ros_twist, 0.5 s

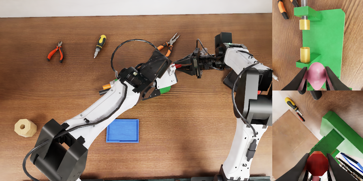R 450 -134 82, 12 91 -41, -68 -22 -70, 22. L 357 -13 145, 44 -14 -89, -87 -30 -39, 22. Camera 39 34 883, 36 0 -93, -2 -100 -1

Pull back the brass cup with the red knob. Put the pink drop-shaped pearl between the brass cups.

right_twist: {linear: {x: -0.001, y: -0.001, z: 0.000}, angular: {x: -0.01, y: -0.01, z: 0.00}}
right_gripper: {position: 0.009}
left_twist: {linear: {x: 0.046, y: -0.029, z: -0.040}, angular: {x: 0.04, y: -0.09, z: -0.03}}
left_gripper: {position: 0.010}
